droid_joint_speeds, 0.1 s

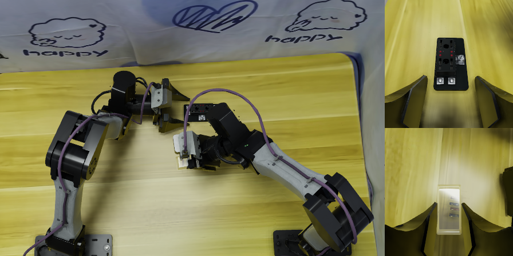R joints 41 94 53 -12 -43 -40, 213 6 80, -11 80 -59, 99 12 -3, 32. L joints -20 129 58 46 69 21, 363 13 20, -2 -99 -15, -100 1 4, 69. Camera -21 2 1338, 25 -1 -97, -2 -100 0

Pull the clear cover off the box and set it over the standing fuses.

[0.00, -0.01, -0.05, 0.07, 0.01, 0.02, 1.00, 0.05, -0.58, 0.09, -1.22, -0.08, 0.49, 0.20]
